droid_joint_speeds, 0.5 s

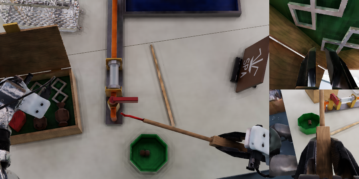R joints 33 -71 -23 -11 52 -5 71, 186 -205 130, 35 84 -41, 92 -38 1, 20. L joints -72 52 -63 47 39 -26 -53, 414 256 63, 45 15 -88, -71 66 -24, 15. Camera 72 8 930, 32 -5 -95, -16 -99 0

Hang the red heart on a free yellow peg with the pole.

[0.00, 0.00, 0.00, 0.00, 0.00, 0.00, 0.00, 1.00, -0.01, -0.04, -0.01, 0.09, 0.02, -0.03, 0.05, 0.80]
